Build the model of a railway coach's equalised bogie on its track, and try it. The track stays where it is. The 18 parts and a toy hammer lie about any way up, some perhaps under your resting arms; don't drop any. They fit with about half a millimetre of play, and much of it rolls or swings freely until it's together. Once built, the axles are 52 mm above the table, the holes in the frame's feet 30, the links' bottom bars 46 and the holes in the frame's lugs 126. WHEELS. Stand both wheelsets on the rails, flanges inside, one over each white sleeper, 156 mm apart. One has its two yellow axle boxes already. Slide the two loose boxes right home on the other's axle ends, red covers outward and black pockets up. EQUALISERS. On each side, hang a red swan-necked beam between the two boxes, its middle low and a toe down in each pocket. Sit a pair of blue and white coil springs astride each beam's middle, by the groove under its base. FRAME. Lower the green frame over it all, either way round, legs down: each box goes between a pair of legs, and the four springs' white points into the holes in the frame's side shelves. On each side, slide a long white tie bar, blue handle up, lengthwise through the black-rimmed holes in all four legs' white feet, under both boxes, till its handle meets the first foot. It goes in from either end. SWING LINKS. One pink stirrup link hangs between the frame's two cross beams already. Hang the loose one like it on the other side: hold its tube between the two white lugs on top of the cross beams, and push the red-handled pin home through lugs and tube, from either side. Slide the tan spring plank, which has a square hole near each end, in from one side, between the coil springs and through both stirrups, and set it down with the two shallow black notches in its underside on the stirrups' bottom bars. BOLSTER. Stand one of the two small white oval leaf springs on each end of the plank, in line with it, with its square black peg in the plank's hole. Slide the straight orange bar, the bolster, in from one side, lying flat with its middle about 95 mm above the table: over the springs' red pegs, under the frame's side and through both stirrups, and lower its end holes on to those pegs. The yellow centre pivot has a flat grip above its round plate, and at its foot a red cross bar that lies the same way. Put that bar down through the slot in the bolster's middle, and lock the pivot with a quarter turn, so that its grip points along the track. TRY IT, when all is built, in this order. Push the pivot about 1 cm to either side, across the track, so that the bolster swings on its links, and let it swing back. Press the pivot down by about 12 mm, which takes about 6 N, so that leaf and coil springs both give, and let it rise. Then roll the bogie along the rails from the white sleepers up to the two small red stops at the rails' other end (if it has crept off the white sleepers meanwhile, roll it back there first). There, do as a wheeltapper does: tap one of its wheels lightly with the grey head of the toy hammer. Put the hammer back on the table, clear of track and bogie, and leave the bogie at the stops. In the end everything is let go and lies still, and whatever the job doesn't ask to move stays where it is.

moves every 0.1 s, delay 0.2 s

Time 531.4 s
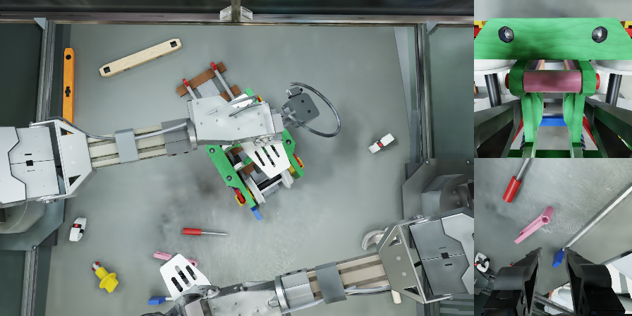C583 R481694210464593496550515415028 L514688278500600500448500585053

R479498486493518507500
R485496490495512505500
R486496492496510505500
R486494494496510505500
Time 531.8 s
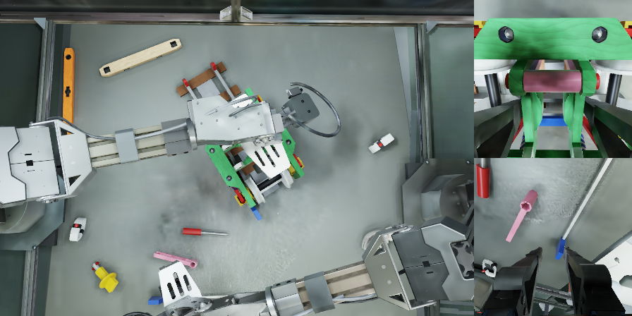C583 R475697205459591496530510405028 L514688278500600500448500585053

R486495493496510505500
R490493495497507504500
R491493495497505504500
R491492496497505504500
